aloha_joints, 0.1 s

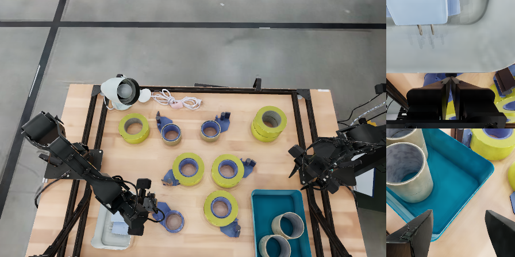R joints 18 20 30 -61 -16 -19, -88 -330 155, -43 50 -75, 75 66 1, 49. L joints -38 92 48 -24 -14 -33, -182 175 62, -4 -42 -90, 100 -6 -1, 0. Camera -305 20 1040, 42 1 -91, 2 -100 0
[-0.669, 1.610, 0.839, -0.416, -0.242, -0.583, 0.00, 0.316, 0.354, 0.528, -1.072, -0.278, -0.329, 0.61]

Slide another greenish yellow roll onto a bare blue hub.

[-0.663, 1.625, 0.846, -0.435, -0.228, -0.576, 0.00, -0.033, 0.340, 0.546, -1.175, -0.403, -0.505, 0.61]
